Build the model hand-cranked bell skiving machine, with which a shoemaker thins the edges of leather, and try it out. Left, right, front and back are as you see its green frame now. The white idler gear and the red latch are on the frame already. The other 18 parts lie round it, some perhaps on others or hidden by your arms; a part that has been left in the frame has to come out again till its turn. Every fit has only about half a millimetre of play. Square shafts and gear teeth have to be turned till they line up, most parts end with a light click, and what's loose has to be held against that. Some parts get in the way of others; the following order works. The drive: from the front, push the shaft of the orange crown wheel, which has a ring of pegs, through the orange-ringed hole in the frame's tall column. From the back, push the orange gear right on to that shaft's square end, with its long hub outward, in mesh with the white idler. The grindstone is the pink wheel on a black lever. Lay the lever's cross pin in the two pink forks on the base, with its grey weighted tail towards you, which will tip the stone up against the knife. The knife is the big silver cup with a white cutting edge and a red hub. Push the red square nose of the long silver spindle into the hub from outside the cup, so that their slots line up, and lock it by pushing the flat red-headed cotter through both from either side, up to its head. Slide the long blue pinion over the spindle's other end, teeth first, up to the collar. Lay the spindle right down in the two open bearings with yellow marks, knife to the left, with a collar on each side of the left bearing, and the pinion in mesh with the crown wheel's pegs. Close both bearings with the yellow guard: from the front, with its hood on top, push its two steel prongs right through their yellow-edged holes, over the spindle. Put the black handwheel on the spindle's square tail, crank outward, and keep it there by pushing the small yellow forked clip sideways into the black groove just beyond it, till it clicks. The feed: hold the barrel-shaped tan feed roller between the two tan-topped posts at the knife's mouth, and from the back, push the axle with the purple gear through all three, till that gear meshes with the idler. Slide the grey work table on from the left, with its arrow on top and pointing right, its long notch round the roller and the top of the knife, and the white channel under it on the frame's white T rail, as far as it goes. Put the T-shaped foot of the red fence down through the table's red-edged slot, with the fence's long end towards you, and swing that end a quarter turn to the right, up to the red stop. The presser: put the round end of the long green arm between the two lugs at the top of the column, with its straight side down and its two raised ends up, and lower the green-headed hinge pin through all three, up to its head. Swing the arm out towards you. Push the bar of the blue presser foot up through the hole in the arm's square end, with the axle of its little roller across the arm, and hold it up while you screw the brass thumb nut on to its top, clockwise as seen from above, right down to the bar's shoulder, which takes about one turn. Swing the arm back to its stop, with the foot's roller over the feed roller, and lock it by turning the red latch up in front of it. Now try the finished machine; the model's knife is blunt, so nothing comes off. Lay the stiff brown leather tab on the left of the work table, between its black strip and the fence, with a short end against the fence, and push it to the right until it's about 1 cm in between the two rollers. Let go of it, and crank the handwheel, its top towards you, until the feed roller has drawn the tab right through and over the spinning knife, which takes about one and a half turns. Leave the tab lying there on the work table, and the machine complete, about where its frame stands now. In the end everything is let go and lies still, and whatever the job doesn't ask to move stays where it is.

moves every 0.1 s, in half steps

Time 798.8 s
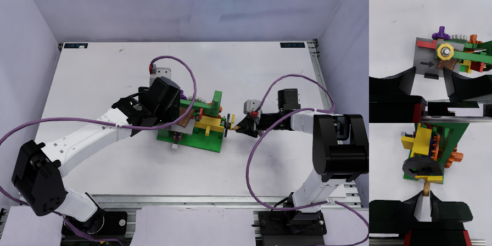C561 R540723369411541519516489598016 L478696373508570571599499490072

R503486523506502497490
R504482521506500497490
R504480521508500498490
R504478521508500498490
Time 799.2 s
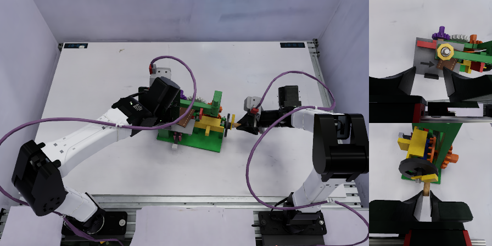C561 R541722371411541520516489598016 L478696373508570571599499490072

R503478515508500498490
R502478513508500498490
R500478512505500498490
R500476512505500498490
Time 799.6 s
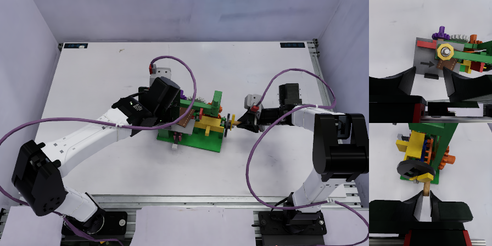C561 R541720372411541520517489598016 L478696373508570571599499490072

R500474509505500498490
R501474507505500498490
R501476507505500498490
R503474506
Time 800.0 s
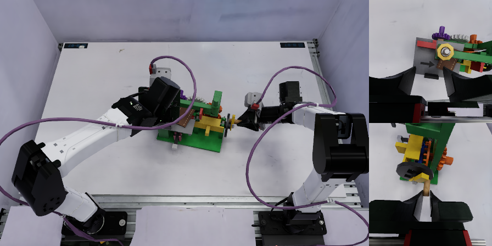C561 R541719373411541520517489598016 L478696373508570571599499490072

R503476506
R503480504504500500490
R501482503
R501482503
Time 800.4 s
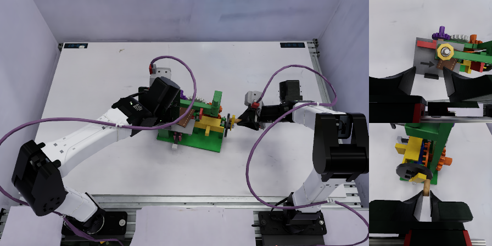C561 R541718374411541520517490598016 L478696373508570571599499490072

R499482502506498501490
R500484500
R500486500
R500492500
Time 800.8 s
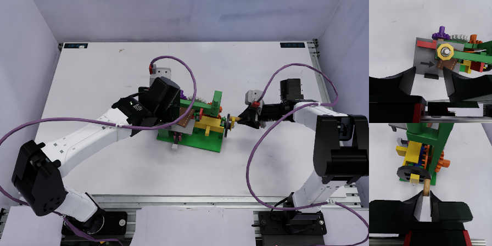C561 R541716374411541520516487598016 L478696373508570571599499490072

hold
R499504497
R499504497
R499504497
R500504496
R499504497
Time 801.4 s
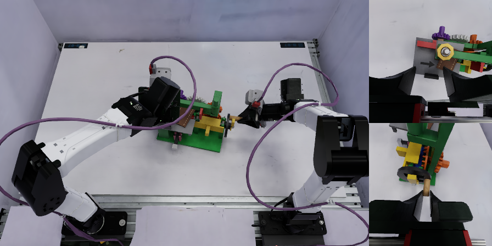C561 R541716374411541520516486598016 L478696373508570571599499490072

R499504497
R499504497
R499506497
R499506497
R499506497
R499506497
R499506497
R499506497
R499506497
R499504497
R499504497
